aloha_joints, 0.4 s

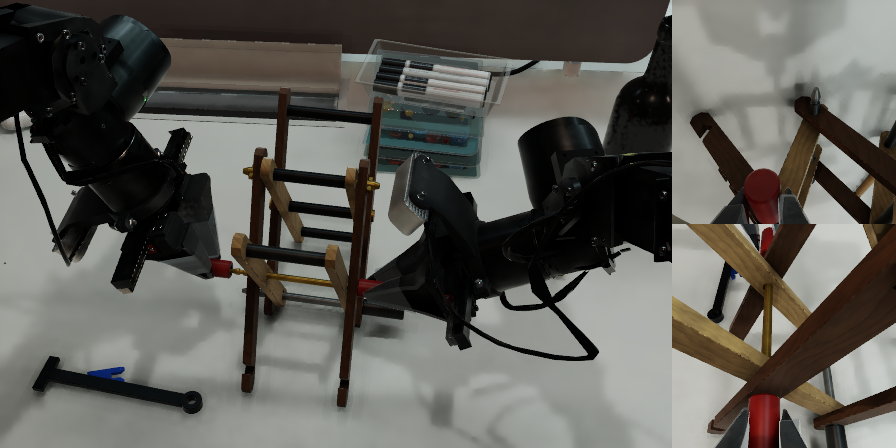R joints 12 124 94 -33 -57 -57, 440 -50 103, 4 87 -48, 99 -8 -6, 16. L joints -17 126 116 -66 20 -102, 451 107 111, 9 -41 -91, 99 -7 13, 15. Camera -28 -56 625, 72 7 -69, 10 -100 0
[-0.297, 2.201, 2.018, -1.148, 0.356, -1.783, 0.18, 0.205, 2.163, 1.634, -0.573, -0.997, -1.001, 0.18]

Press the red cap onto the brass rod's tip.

[-0.325, 2.209, 2.033, -1.142, 0.344, -1.811, 0.00, 0.206, 2.156, 1.624, -0.560, -0.991, -0.986, 0.00]
